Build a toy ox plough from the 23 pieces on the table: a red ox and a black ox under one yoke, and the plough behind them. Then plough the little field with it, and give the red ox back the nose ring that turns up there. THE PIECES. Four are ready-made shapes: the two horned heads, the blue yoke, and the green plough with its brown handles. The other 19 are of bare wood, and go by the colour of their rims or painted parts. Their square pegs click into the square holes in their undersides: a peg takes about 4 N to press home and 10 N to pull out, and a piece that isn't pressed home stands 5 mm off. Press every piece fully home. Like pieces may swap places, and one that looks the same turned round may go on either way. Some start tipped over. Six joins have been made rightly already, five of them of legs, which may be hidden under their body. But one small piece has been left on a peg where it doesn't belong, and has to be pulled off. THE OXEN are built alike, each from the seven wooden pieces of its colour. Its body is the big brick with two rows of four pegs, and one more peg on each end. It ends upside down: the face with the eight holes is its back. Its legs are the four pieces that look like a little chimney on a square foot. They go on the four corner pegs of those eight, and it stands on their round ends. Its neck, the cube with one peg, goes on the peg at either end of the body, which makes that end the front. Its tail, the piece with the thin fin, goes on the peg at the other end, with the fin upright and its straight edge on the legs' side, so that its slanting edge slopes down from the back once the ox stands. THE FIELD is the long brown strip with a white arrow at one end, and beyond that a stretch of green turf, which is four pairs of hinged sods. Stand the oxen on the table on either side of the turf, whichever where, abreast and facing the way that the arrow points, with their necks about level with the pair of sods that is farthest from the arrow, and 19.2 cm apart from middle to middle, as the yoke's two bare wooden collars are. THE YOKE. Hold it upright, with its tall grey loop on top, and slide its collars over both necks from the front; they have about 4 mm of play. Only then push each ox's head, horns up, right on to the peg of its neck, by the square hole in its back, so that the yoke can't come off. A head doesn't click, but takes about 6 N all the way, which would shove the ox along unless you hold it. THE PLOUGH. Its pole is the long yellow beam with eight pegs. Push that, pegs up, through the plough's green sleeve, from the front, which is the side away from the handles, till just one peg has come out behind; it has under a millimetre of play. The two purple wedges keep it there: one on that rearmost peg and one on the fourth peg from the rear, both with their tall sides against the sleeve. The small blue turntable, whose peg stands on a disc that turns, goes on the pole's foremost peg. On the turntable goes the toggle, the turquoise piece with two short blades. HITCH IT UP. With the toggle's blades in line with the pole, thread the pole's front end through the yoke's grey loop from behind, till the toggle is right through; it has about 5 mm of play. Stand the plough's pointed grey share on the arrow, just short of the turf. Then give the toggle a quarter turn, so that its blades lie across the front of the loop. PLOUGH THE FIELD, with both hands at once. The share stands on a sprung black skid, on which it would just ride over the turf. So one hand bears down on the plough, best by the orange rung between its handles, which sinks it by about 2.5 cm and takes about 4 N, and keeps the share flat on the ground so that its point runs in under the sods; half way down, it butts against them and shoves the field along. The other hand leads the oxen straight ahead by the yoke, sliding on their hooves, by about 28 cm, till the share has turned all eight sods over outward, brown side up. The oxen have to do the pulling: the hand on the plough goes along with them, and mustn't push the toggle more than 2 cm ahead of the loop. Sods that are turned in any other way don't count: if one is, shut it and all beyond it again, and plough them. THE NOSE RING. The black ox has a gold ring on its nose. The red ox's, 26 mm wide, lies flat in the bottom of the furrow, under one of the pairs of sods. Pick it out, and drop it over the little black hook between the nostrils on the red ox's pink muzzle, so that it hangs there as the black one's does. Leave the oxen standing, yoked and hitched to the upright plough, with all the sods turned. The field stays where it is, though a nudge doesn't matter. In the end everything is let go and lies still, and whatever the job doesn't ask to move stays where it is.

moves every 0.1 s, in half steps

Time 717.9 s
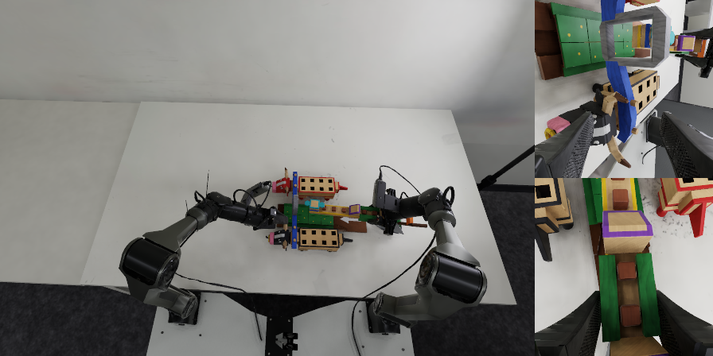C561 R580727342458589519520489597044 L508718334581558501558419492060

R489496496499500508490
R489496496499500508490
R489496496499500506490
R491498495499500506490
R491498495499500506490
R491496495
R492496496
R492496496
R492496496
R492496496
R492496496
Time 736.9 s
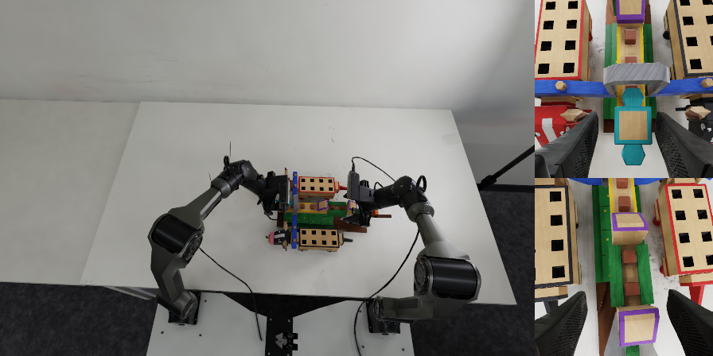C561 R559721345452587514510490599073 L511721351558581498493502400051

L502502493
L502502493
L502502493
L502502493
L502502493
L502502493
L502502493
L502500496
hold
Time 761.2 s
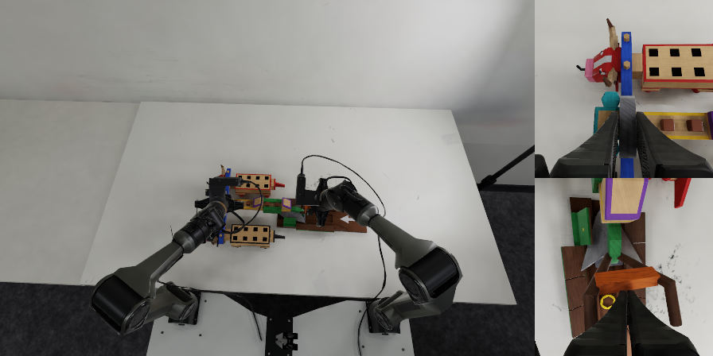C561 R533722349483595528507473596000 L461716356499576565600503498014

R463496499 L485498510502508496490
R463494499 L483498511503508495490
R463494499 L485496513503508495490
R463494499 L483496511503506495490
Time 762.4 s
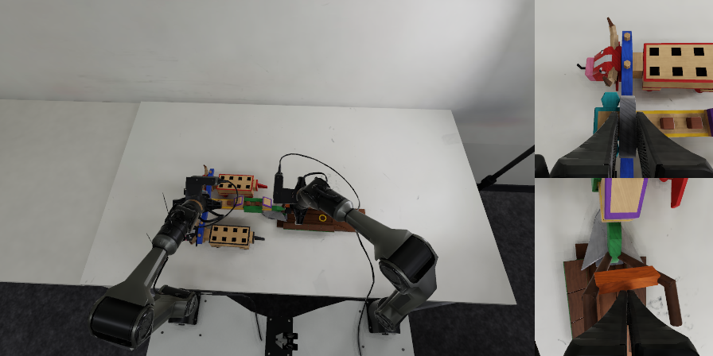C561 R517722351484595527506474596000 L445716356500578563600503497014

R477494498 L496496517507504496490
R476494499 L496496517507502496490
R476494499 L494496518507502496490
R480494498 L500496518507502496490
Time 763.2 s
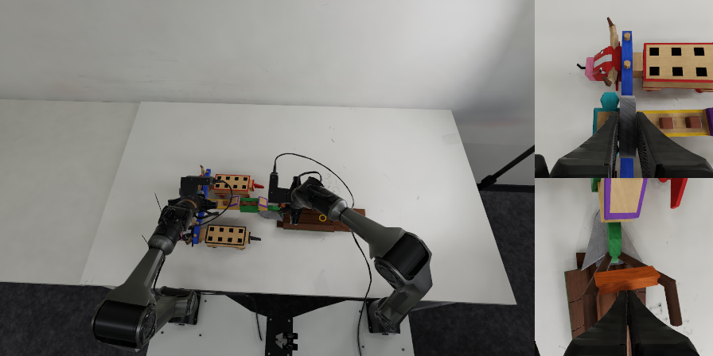C561 R514722351484595527506474596000 L442716356501578563600502496014

R493494498 L510494518507502499490
R493494498 L510494518507502496490
R493494498 L511494519506502498490
R493494498 L511494519507502499490
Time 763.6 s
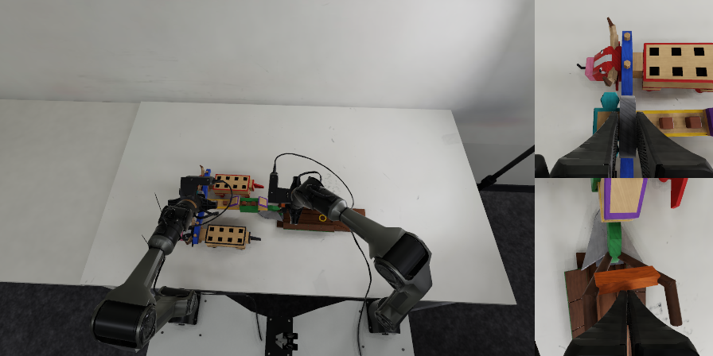C561 R514722351485595527506474596000 L442716356501578563600502497014

R493494498 L510494518507502496490
R493496498 L511496519506504498490
R496496498 L511494519507504499490
L511494519509502498490
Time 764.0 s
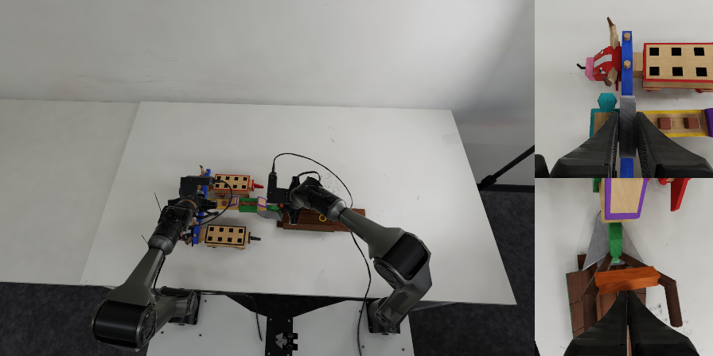C561 R513722351484595527506474596000 L442716356501578563600502497014

L513494518507502496490
L513494518506502498490
R500490500 L510496512507504499490
R500482500 L508498504509504498490
R502476499 L509498505507504499490
R502474499 L509496511506502498490
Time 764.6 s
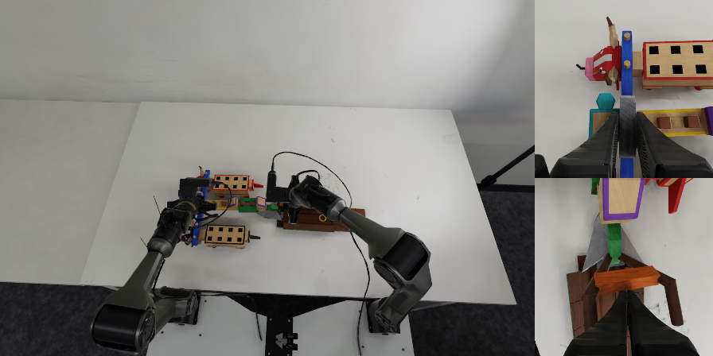C561 R513720351485595527505473596000 L441716355501578563600502497014

R504472499 L510496515506502498490
R504468499 L510496515506504498490
R506464498 L510496515506502498490
R506462498 L510496515506504498490
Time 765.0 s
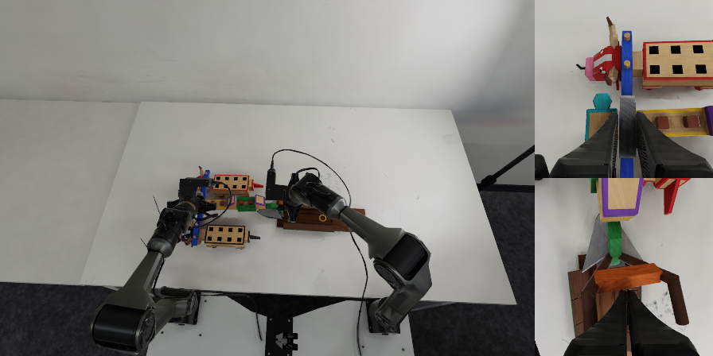C561 R513717351486595526506474596000 L441716355501578563600502497014

R506468498 L512496514506502498490
R504466499503500503540 L512496514506504498490
R503464500504500505540 L513496515506502498490
R503460500504500505530 L511496517506504498490
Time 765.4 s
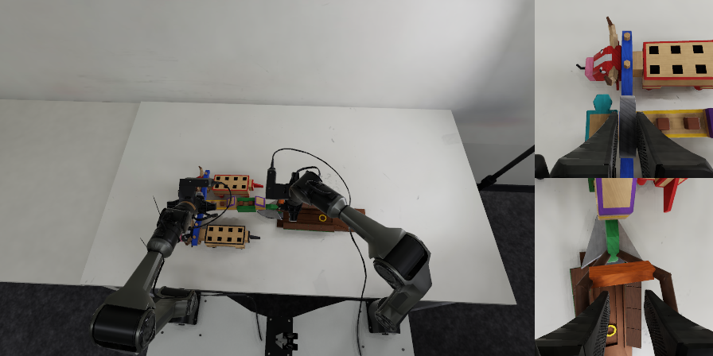C561 R513715350487596526506475597035 L441716354501578563600502497014

R503458500504500505511 L513496515506502498490
R503456500 L513496515507504499490
R503462500 L513496515506504498490
R503468500 L513496515506504498490
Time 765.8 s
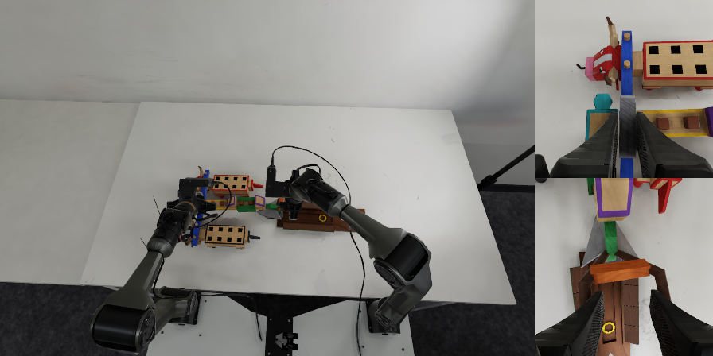C561 R513713351487596526506475597041 L441716354500578563600502497014

R503472500 L513496515507504499490
R504474499 L513496515507504499490
R504474499 L513496515506504498490
R503476500 L513496515506504498490
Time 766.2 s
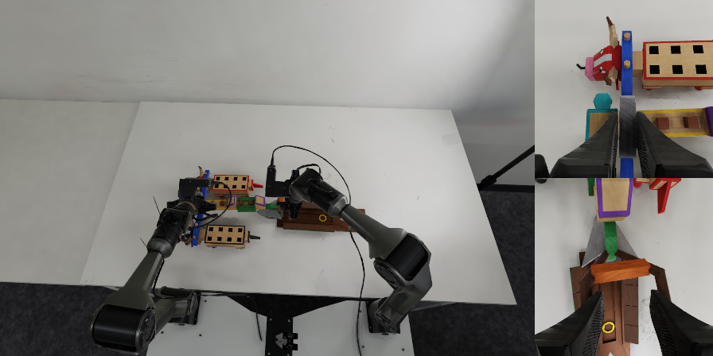C561 R513713351487596526506475597041 L441716354500578563600502497014

R504476499 L513496515506504498490
R504474499 L513496515506504498490
R504476499 L513496515506504498490
R504476499 L513496515507504499490
R504476499 L513496515507504499490
R504476499 L513496515506504498490
R504476499 L512496514506504498490
R502480499 L513496515506504498490
R502488499 L510496515507504499490
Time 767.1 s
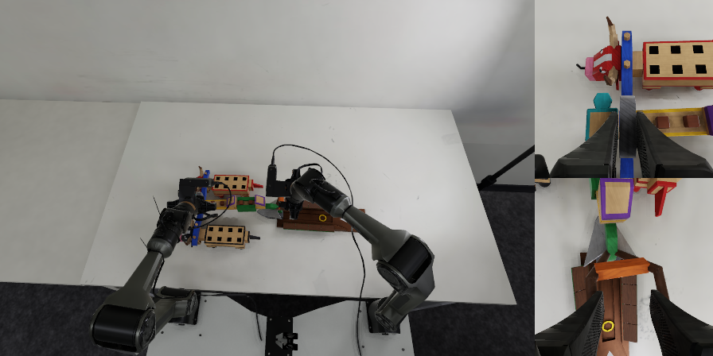C561 R513710350485595527506474596041 L441716354500578563600502497014

R501494502 L510496515507504499490
R500496503 L512496514506504498490
R500496503 L512496514506504498490
R500496503 L510496515506504498490
R500496503 L510496515507504499490
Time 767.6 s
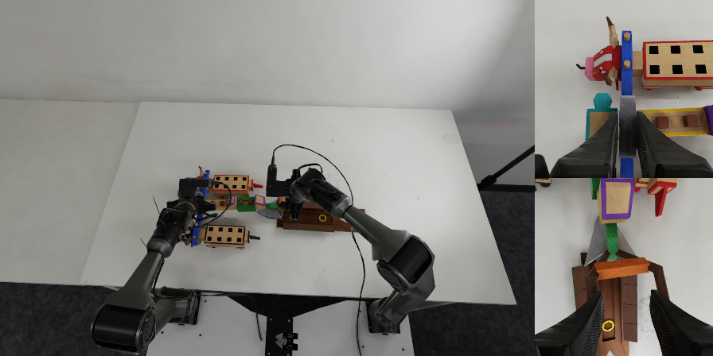C561 R513710350485595527506474596041 L441716354501578563600502497014

R500496503 L511496517507504499490
R500496503 L513496515506502498490
L513496515506502498490
L513496515506502498490
L510496515507502499490
L510496515507502499490
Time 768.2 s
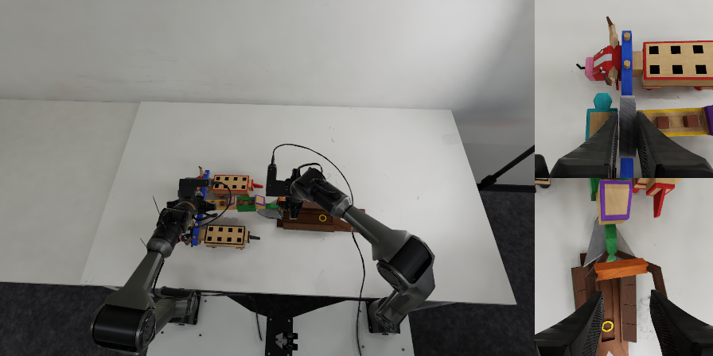C561 R513710350485595527506474596041 L441716354501578563600502497014

L510496515506502498530
L513496515506504498530
L513496515506504498522
L513496515506502498500
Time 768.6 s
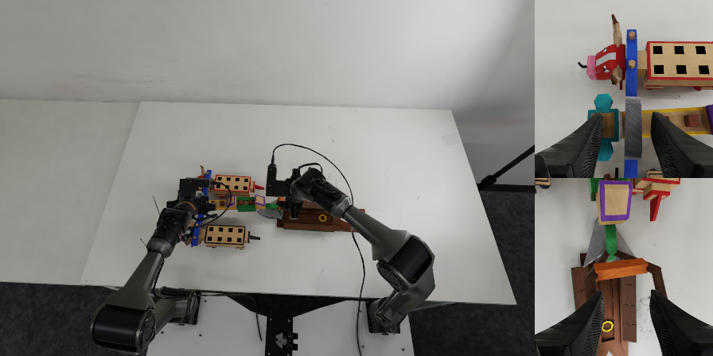C561 R513710350485595527506473596041 L441716354500578563600503495042

L513496515507500496500
L513496515506500495500
L513496515506500495500
L514496514506502495500
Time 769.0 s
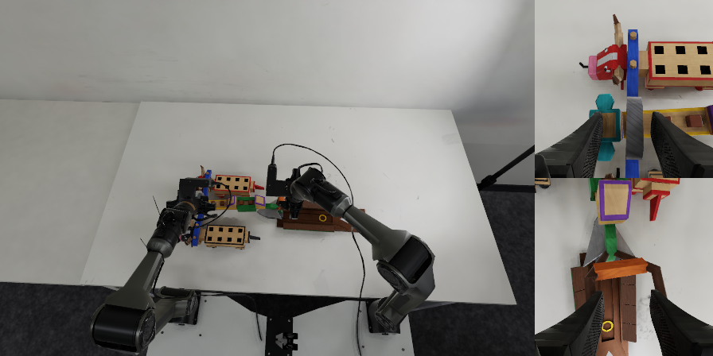C561 R513710350485595527506473596041 L441716355500578563600504496042

L514496514506502495500
L514496514506502495500
L514496514506500495500
L514496514506500495500
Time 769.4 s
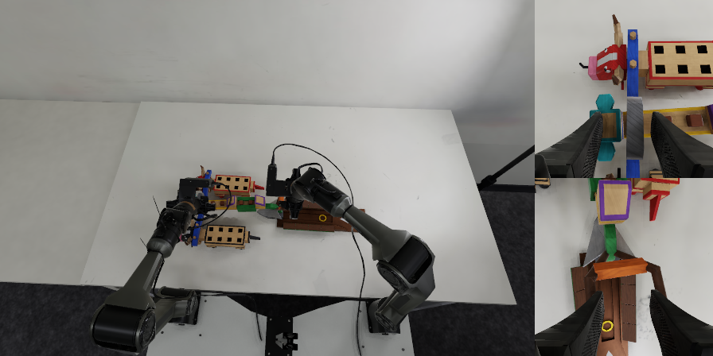C561 R513710350485595527506473596041 L441716355500577563600504495042

L516496516506500495500
L514496514505500493500
L514496514506500495500
L514496514506500495500
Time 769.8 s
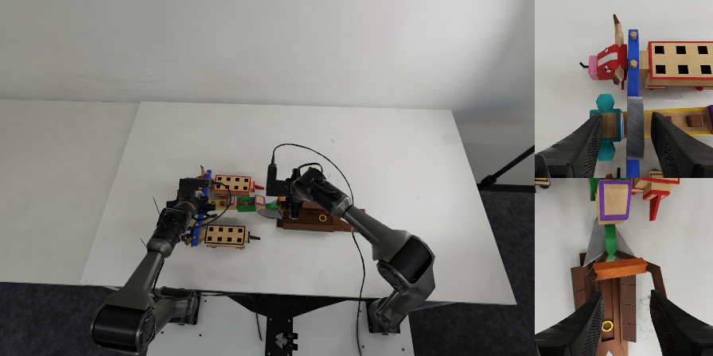C561 R513710350485595527506473596041 L441716355500578563600504496042

L516496516506502495500
L514496514506500495500
L514496514506502495500
L514496514506502495500
R529494507501508502500 L515480503506502495500
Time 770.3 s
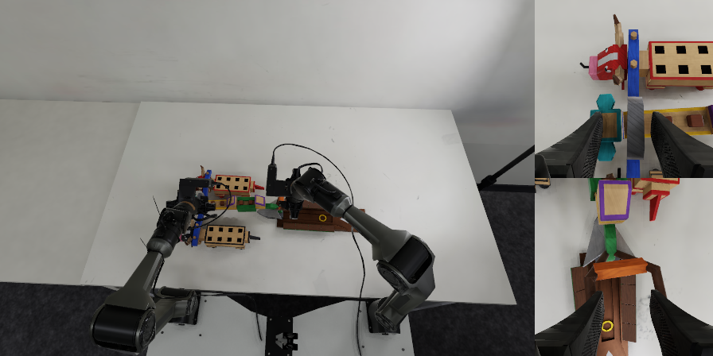C561 R513709351484595527506473596041 L440716354500577563600504495042

R558486514501516502500 L515462490508500494500
R577484517501520504500 L516450482508500494500
R582488515501522504500 L522436492511502491500
R584492511500522503500 L533428502517502489500
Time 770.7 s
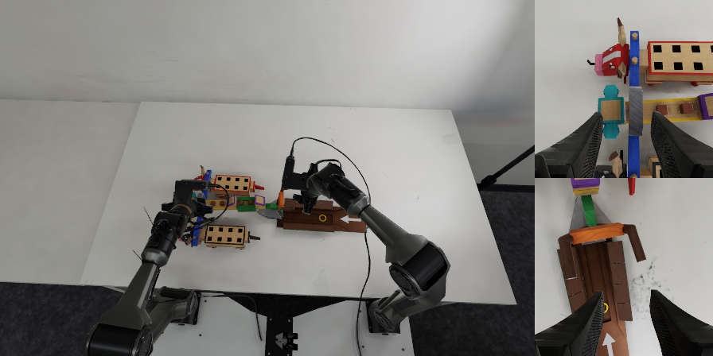C561 R526705353486594530518472594041 L440709350499577564600504496042

R580492509503522503500 L537424511519504489500
R580492506503522503500 L555430525517504486500
R581492503504524505500 L567434540513506484500
R579492504504524505500 L576438548510506484500
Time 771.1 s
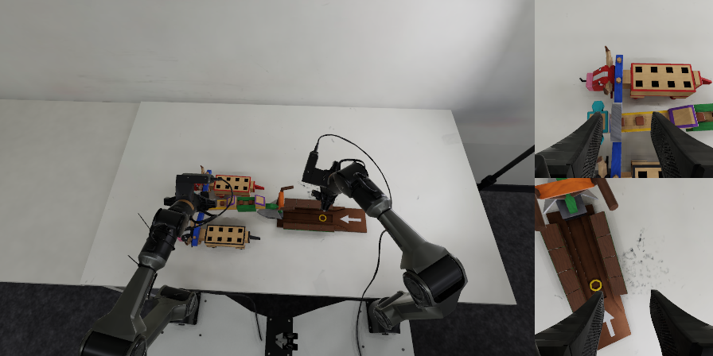C561 R538703354488594533529472591041 L445700351503573569600500495042

R578494500504524505500 L584454555503506485500
R577494496504524505500 L592468554498506486500
R577496493504524505500 L594476554497506487500
R553500498505516503500 L574484542498504488500
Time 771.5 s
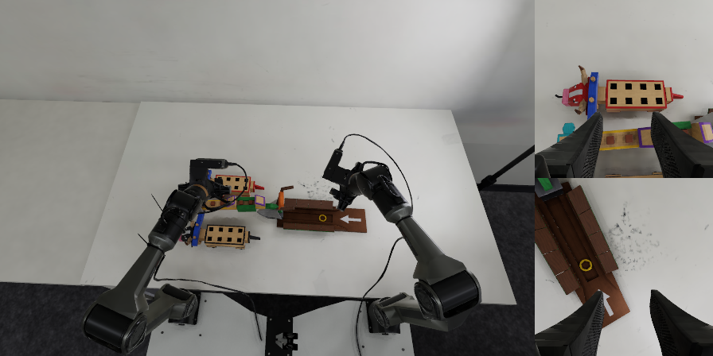C561 R554701353492593536544471585041 L458693359509574567600495493042

R552500493505516503500 L579490539498504488500
R558500488505520503500 L589492538498506488500
R571498485505524503500 L603492542497506487500
R552502491505518503500 L581494534500504490500
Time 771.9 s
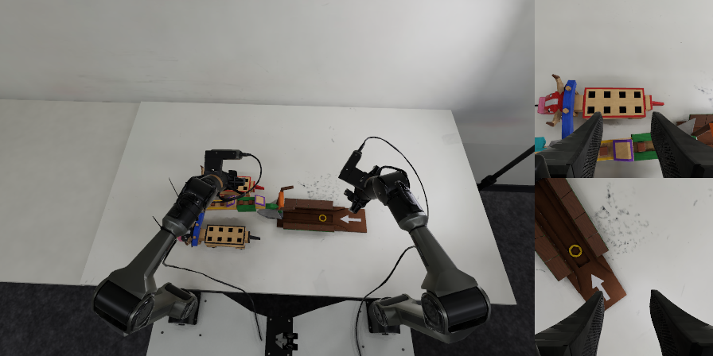C561 R564699351495592539553470579041 L468692364512576564599491491042

R551502486505518503500 L584498529498504491500
R556504480505520503500 L594500529497504490500
R568504475505526503500 L608502530497504490500
R548504483504518502500 L587502524500504490500
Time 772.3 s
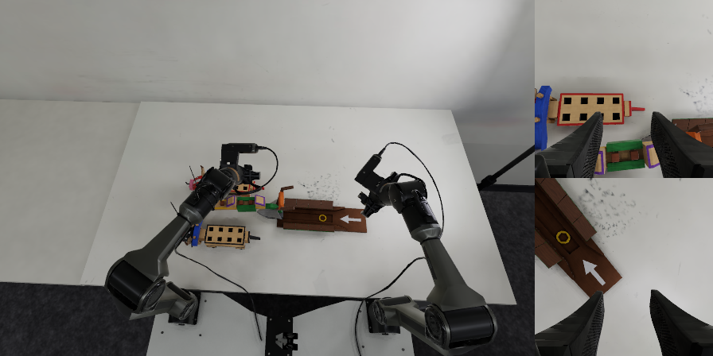C561 R574699347498591541563469571041 L479693367514578561599490491042

R547504479505520503500 L588504518500504490500
R554506474505522503500 L597508516497504490500
R563508466505526503500 L612510516497504490500
R543508477504518502500 L590508511498504491500
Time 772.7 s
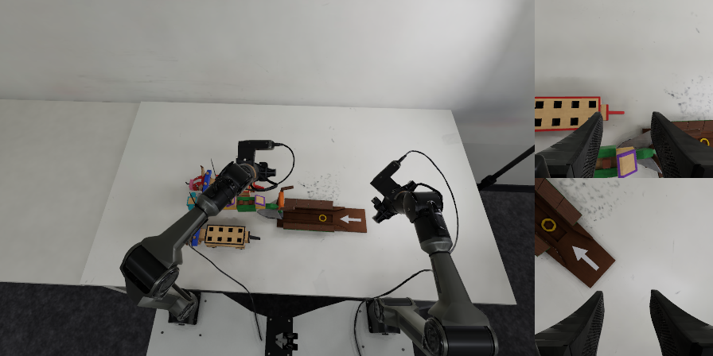C561 R583699342503590543572468562041 L490694369515579559599488491042

R541508474506518501500 L590512508498504491500
R545510470507522502500 L598514505498504491500
R553512461507526502500 L612518503498504491500
R538510474507518502500 L591514500498502491500
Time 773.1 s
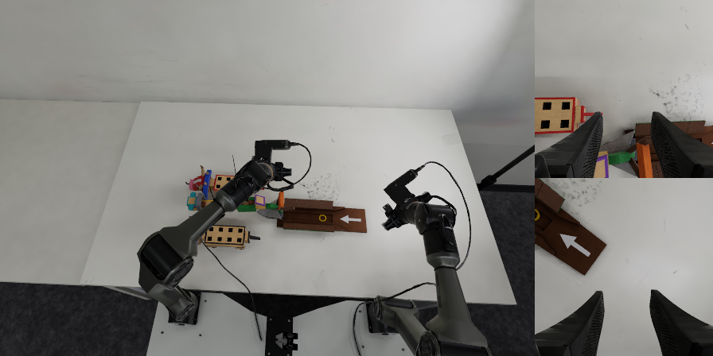C561 R591699335507589545579467551041 L502696370516581557599487491042

R534512472506518501500 L590516496498502491500
R536512468506522501500 L597520492498502491500
R544516459507526502500 L610524489500504490500
R533512470506520501500 L590520490501504492500
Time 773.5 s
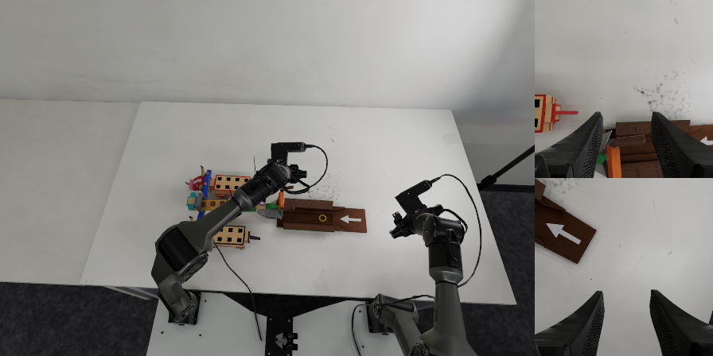C561 R597700329513588546585466540041 L513699369517582555599486491042

R530514470506520501500 L589522486499504493500
R532516466506522501500 L596526480498502491500
R538520458507526499500 L607530476498502491500
R527516470506518501500 L589526478498504491500
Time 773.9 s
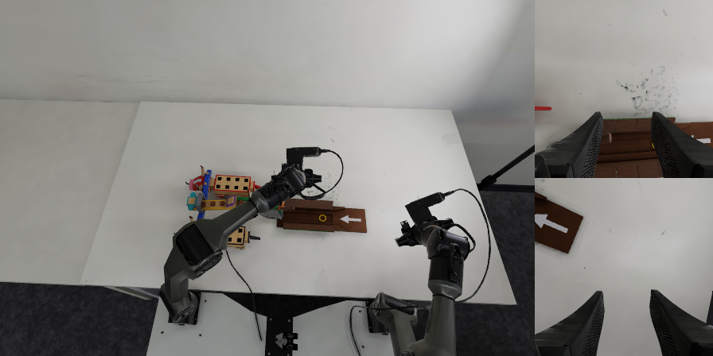C561 R603702322519586547590466528041 L524703367517583553599485492042

R514510488503510500500 L586528475499504493500
R506506501 L589532470499502493500
R503506503 L601538463499502493500
R503506503 L584530469499502493500
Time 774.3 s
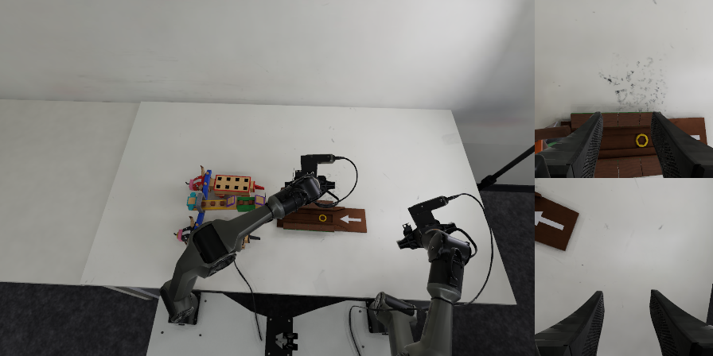C561 R603702321520586547590466526041 L534708363517583553599485493042

R503506503 L580536468499504493500
R503506503 L581542464498502494500
R503506503 L590552459498502494500
R503506503 L576542463498504494500
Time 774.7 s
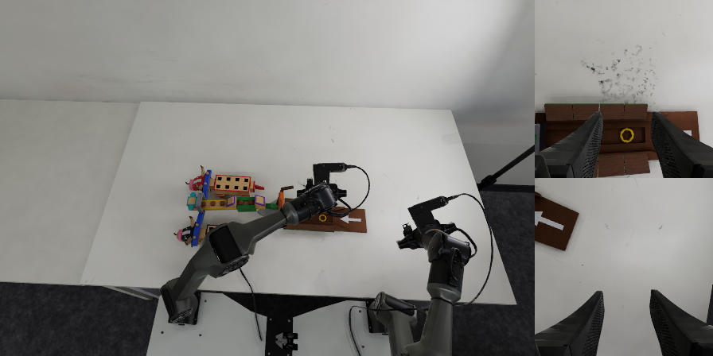C561 R603702321520586547590466526041 L542714359516584551599485493042

R503506503 L566550463497504497500
R503504503 L562560465497502500500
L568572459497502500500
L557558466
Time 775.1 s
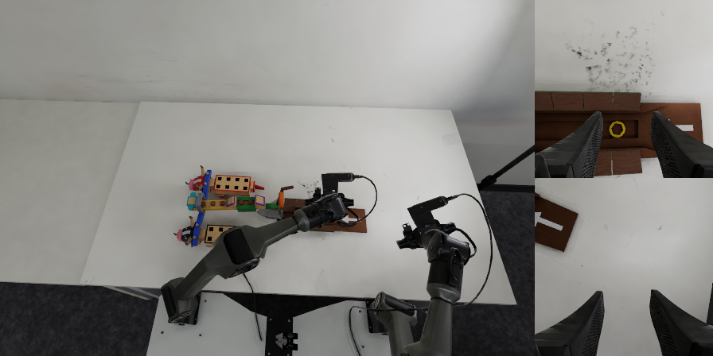C561 R604703321520586547590465525041 L548723355513586550599489494042

L544560471496504501500
L533558478497504503500
L529560479495504504500
L529558476495504504500
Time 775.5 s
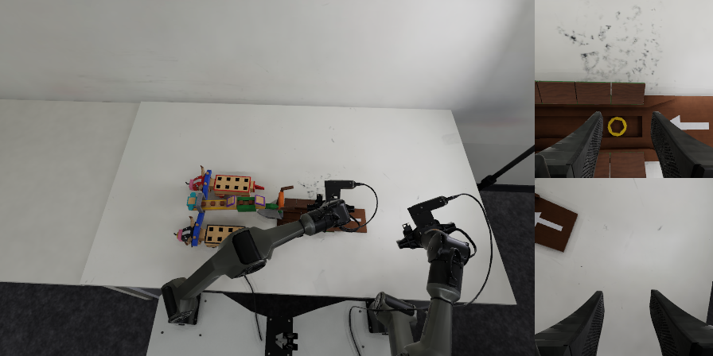C561 R604703321520586547590465525041 L549732353508588547600494495042

L531542477
L525532480497504500500
L519528482497504500500
L517526483496504501500
